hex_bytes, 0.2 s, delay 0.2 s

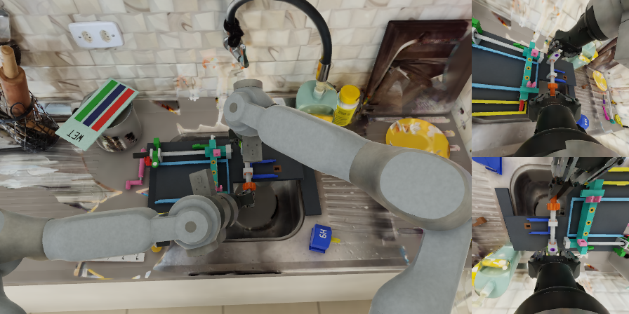R 27 854 513, -1 94 33, -100 0 -5, 38. L 36 858 363, 37 77 52, 89 -46 5, 15. Camera 952, 0 88 48, 100 0 0

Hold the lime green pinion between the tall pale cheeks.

800800800800800800FFF820802807800800800FFF
